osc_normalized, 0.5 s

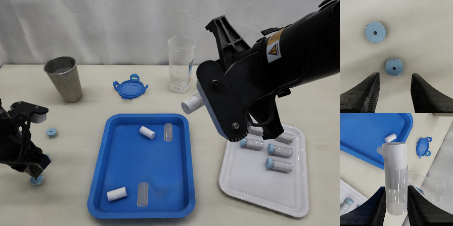R 285 -84 269, 50 36 -79, 63 47 62, 22. L 270 288 60, -3 0 -100, -36 -93 1, 35. Camera 19 -16 506, 68 0 -73, 1 -100 1

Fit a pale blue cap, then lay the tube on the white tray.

[0.000, 0.000, 0.000, 0.000, 0.000, 0.000, 1.00, 0.000, 0.007, -0.104, 0.000, 0.000, 0.000, 0.27]
